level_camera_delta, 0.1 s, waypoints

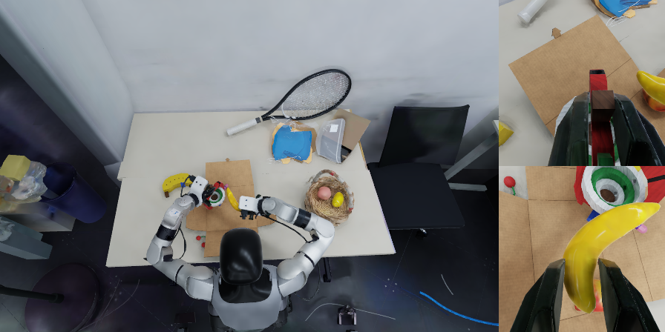R -38 1019 404, -71 66 24, 12 -22 97, 23. L -157 994 484, 51 50 70, 81 0 -59, 14. Camera 1174, -1 86 50, 100 1 0

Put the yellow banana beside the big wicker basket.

R522499511512534513483 L500500500500500501486
